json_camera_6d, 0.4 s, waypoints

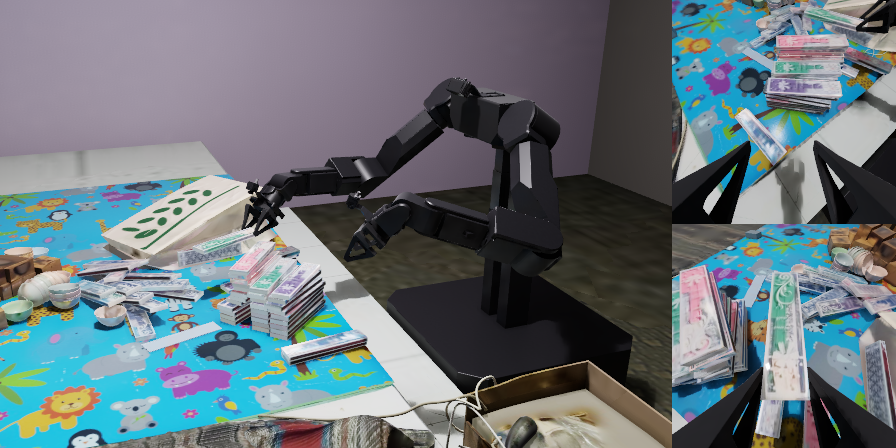R -245 17 1985, -52 78 -34, -74 -23 63, 48. L 40 64 1634, -68 60 43, 28 -32 90, 72. Camera 853, 0 -94 -34
{"right": {"position": [-0.245, 0.017, 1.985], "rotation": [-0.418, -0.581, -0.698, -0.742, -0.225, 0.632], "gripper": 0.048}, "left": {"position": [0.040, 0.064, 1.634], "rotation": [-0.676, -0.735, -0.050, 0.285, -0.322, 0.903], "gripper": 0.072}}

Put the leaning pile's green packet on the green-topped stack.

{"right": {"position": [-0.229, -0.037, 1.925], "rotation": [-0.347, -0.577, -0.739, -0.816, -0.203, 0.542], "gripper": 0.035}, "left": {"position": [0.040, 0.065, 1.634], "rotation": [-0.677, -0.734, -0.051, 0.283, -0.324, 0.903], "gripper": 0.072}}
